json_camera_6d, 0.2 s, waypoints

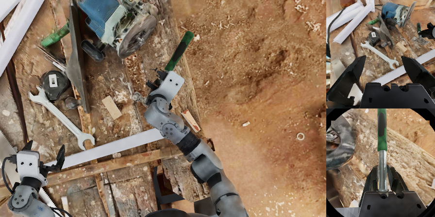R -7 -75 1168, 6 -54 84, 79 54 29, 19. L -307 100 1036, 16 -76 63, 99 13 -8, 82. Camera 1195, 1 -7 -100
{"right": {"position": [-0.007, -0.075, 1.168], "rotation": [0.609, -0.649, -0.457, 0.791, 0.541, 0.286], "gripper": 0.019}, "left": {"position": [-0.307, 0.100, 1.036], "rotation": [0.023, -0.636, -0.771, 0.988, 0.134, -0.081], "gripper": 0.082}}

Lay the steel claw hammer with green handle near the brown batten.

{"right": {"position": [-0.002, -0.070, 1.180], "rotation": [0.603, -0.653, -0.457, 0.794, 0.548, 0.265], "gripper": 0.000}, "left": {"position": [-0.307, 0.100, 1.036], "rotation": [0.023, -0.636, -0.772, 0.988, 0.134, -0.081], "gripper": 0.082}}
